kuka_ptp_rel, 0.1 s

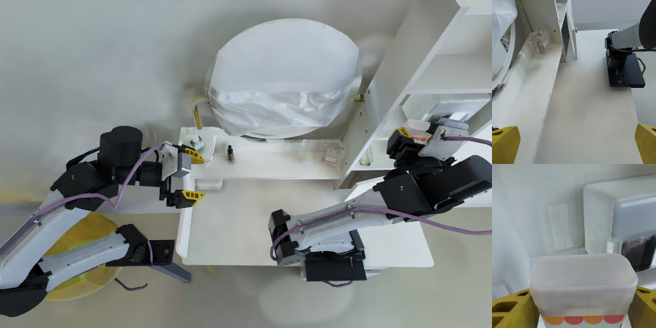R joints -79 38 62 -44 -64 -16, 173 -427 397, 96 -24 -14, -24 -97 -3, 59. L joints -43 46 59 -43 37 24, 110 74 324, 11 -91 -41, -99 -8 -7, 83. Camera -172 -37 878, 50 0 -87, -1 -100 -1

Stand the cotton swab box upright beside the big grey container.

R: PTP_REL {A1 2.87, A2 1.03, A3 -0.63, A4 2.55, A5 1.55, A6 1.13}
R: GRIP(36.6)
L: GRIP(84.0)
